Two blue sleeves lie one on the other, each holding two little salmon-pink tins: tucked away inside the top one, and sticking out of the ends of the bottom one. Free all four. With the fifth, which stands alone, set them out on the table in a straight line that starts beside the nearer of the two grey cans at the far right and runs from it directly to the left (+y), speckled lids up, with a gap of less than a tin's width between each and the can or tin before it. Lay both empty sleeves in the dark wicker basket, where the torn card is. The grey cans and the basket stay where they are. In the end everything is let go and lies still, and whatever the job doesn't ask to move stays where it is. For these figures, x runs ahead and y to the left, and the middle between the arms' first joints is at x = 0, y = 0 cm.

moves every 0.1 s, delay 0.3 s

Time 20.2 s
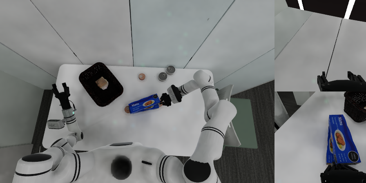C574 R538725295445581482470501596001e579633262 L394671312485448584594466495062e414664230

R499501525501520500500
R490502527502518498500
R483503528502516497500
R484501521502510498500
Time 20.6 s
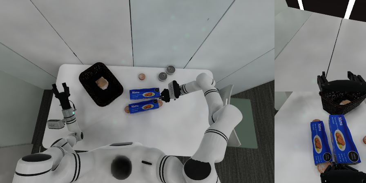C574 R538725304442582499498501600001e583634258 L394671312485448584594466495062e414664230

R481502517502506496500
R473503518502505495500
R465501522503503496500
R477501515502501497500
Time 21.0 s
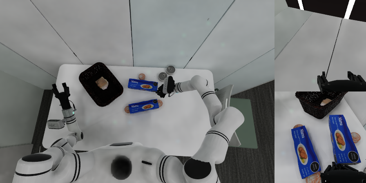C574 R533727314446584511520499598001e584634257 L394671312485448584594466495062e414664230

R477500515502500497500
R475501518501501495500
R477499515501499497500
R479498514501497497500
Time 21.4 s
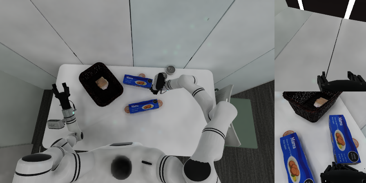C574 R524728320452586515525496597001e579633262 L394671312485448584594466495062e414664230

R482501513500498496500
R481498511500498498500
R485497507499498497500
R488495507499498496500
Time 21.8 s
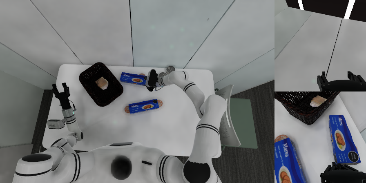C574 R518728325457589516525495597001e572632267 L394671312485448584594466495062e414664230

R488494506500498497500
R493493503500499495500
R497491501499499494500
R495487502499498494500
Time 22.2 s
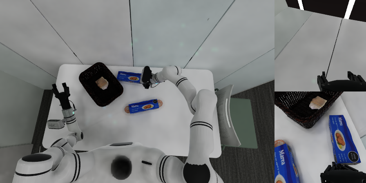C574 R511727330460591514522495597001e563630273 L394671312485448584594466495062e414664230

R497488503499500493500
R498492503500499495500
R498496502
hold
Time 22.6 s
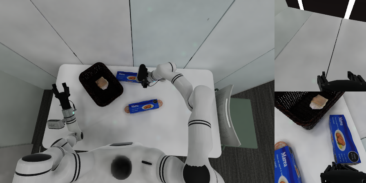C574 R510723330468594511522496597001e559627276 L394671312485448584594466495062e414664230

hold
hold
hold
hold
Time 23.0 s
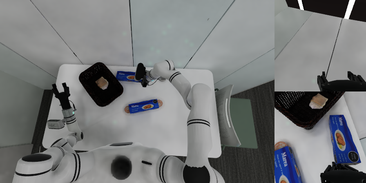C574 R509722330470595511521495598001e557625277 L394671312485448584594466495062e414664230

hold
R509497501500500498499
R519493502499500497500
R516494502
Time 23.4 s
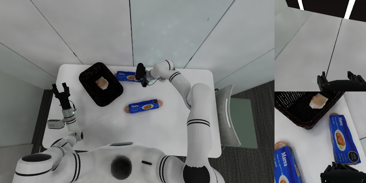C574 R509722330470595511521495598001e557624277 L394671312485448584594466495062e414664230

R514496502
R514497500500500499499
R517498500
R511499500
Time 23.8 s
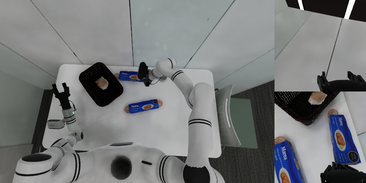C574 R514721330473596510520495598001e559623277 L394671312485448584594466495062e414664230

R509499499
R508499498
R509499498
R508499499
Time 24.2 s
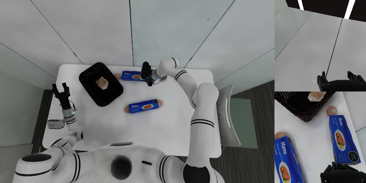C574 R519720330474596510520495598001e562622277 L394671312485448584594466495062e414664230

R508499499500501499499
R508499498
R506499499
R504500500
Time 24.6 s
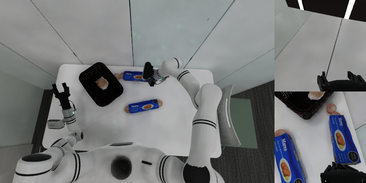C574 R522719330474596510520495598001e564622276 L394671312485448584594466495062e414664230

hold
hold
hold
hold
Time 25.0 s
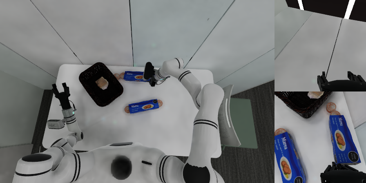C574 R524719330475596510520495598001e566621276 L394671312485448584594466495062e414664230

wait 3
R506487492499505504499
R512474483498510508499
R500468483499515508499
R482469485500518507499
R468475489502513506499
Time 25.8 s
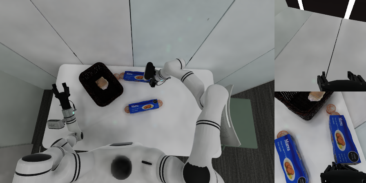C574 R524716327471595510525497597001e570620274 L394671312485448584594466495062e414664230

R472484493502510504499
R469486495502509504499
R475489497502506503499
R475490497502505502499
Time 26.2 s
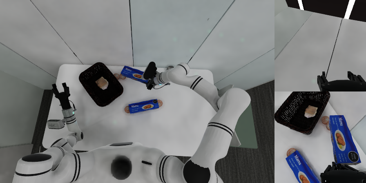C574 R517706321466592516545501589001e580615270 L394671312485448584594466495062e414664230

R471490495501508502499
R462487492502508503500
R473492495502504502500
R472496494501502501500
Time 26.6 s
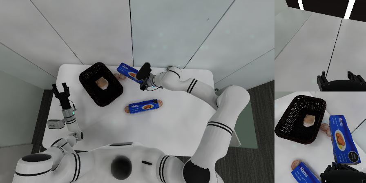C574 R506701319464591523559502581001e578613272 L394671312485448584594466495062e414664230

R468498493501505501500
R459497489501503501500
R472499492
R472500493501501500500e478510505
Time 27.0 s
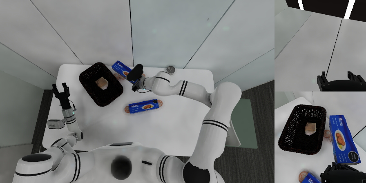C574 R494698317464589528567503575001e572613275 L394671312485448584594466495062e414664230

R469501494501504500500e472512506
R460501489501503501500
R472501492
R472501492501501501500
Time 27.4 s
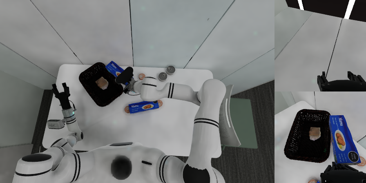C574 R482698315465589531570503571001e562615278 L394671312485448584594466495062e414664230

R468501493501504500500
R461501489500503500500
R471500491
R474509493500501500500
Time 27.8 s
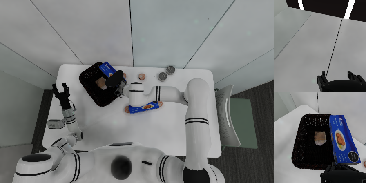C574 R471698312466588534574503567001e551618280 L394671312485448584594466495062e414664230

R473517495499504500500
R468521490498503500500
R479526492498501499500
R491528495498499499500
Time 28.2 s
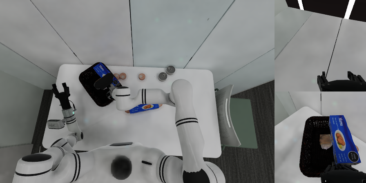C574 R461700310467588535576503564001e540619280 L394671312485448584594466495062e414664230

R498526498497499499500
R499521499
R499515498498500499500e493499498
R499512498e493497499
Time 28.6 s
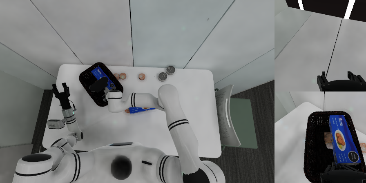C574 R453711309469589533578504562001e529625277 L394671312485448584594466495062e414664230

R497508500
R498509499
R499509499
R500508499
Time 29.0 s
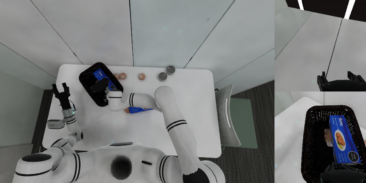C574 R453717309470590531578505562001e527626276 L394671312485448584594466495062e414664230

R500508499e496497500
R499508499e495496500
R498503501
R499500501500500500521
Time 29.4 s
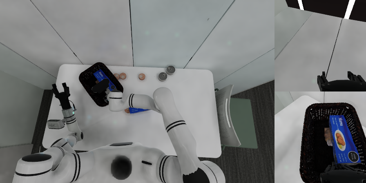C574 R453720309470590531578505562001e527627275 L394671312485448584594466495062e414664230

R499500499500500500521
R499500499500500500517
hold
hold
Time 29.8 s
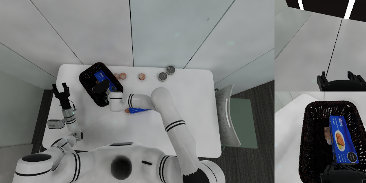C574 R453721309470590531578505562011e526626275 L394671312485448584594466495062e414664230

hold
hold
hold
hold
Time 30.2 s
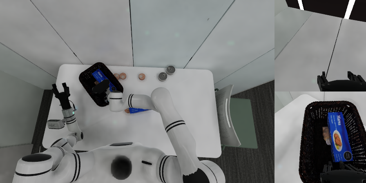C574 R453721309470590531578505562021e526626275 L394671312485448584594466495062e414663230

R501496499 L506504497496505505500
R502493498 L511508495492510510500
R503490499 L508511492490512512500
R504489500 L507510492490512513500
R504487500 L509510492490512513500
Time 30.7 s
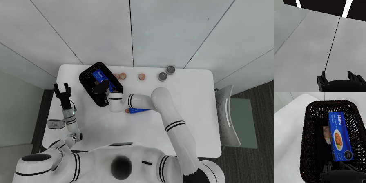C574 R453721308470590531578505563021e526626275 L396671312489449585594468493062e412663229

R504486500e504485506 L509510492490512512500
R506481500e507481508 L509511493490512512500
R508476500501499500500 L509511493490512513500
R518483502501496501540 L510510492490512513500
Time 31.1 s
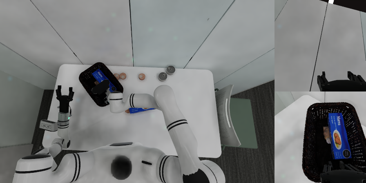C574 R454717306470590530578505562021e528623277 L401675309515463591596484477062e396656220

R526491503501493501540 L511510492490512513500
R534497505501493500529 L512512491490512513500
R534498505501492501510 L513512491490512513500
R536500504501491501500 L516513490490512513500
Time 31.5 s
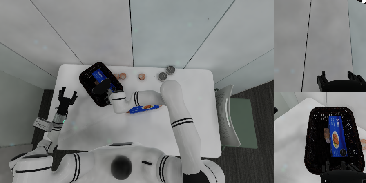C574 R456710305468590530575505566033e533617280 L406679306534477591593495464062e385648217

R537500504501492501500 L517514489490513513500
R538501502501492501500 L521515488490513513500
R539503501501491501500e545501490 L523515488491512513500
R526502501500496501500e530505491 L514509492495507508500
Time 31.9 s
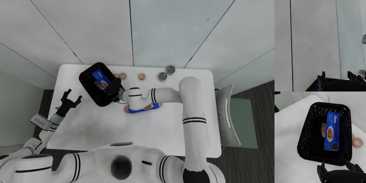C574 R471709305463589526564504577061e550615281 L414684302554499584584505446062e375635218

R524504500499497501500 L515510492495507507500
R527505496500492501500 L525514488493509509500
R527506499500495501500 L521511489494508508500
R525505499500496501500e525504488 L519512489494507507500
